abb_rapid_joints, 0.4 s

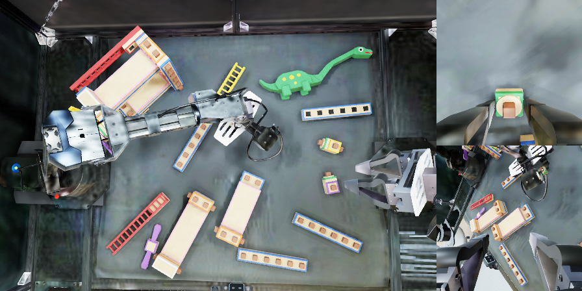R joints 0 -52 38 0 57 -117, -7 -219 303, -2 73 -68, 47 -60 -65, 52. L joints 17 35 -10 -1 66 53, 145 3 19, -1 1 -100, -80 60 1, 30. Camera -6 5 862, 10 6 -99, 0 -100 -6
T_ROB_R: MoveAbsJ [0.2,-52.4,37.6,0.5,56.9,-117.2], vmax, fine, tool0;
T_ROB_R: g_MoveTo 52.4;
T_ROB_L: MoveAbsJ [17.3,34.9,-10.2,-0.7,65.7,53.3], vmax, fine, tool0;
T_ROB_L: g_MoveTo 30.1;

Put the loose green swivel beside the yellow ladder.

T_ROB_R: MoveAbsJ [1.9,-47.5,35.3,-0.7,58.8,-104.5], vmax, fine, tool0;
T_ROB_R: g_MoveTo 53.4;
T_ROB_L: MoveAbsJ [17.3,33.8,-10.7,-0.7,67.2,53.3], vmax, fine, tool0;
T_ROB_L: g_MoveTo 53.4;
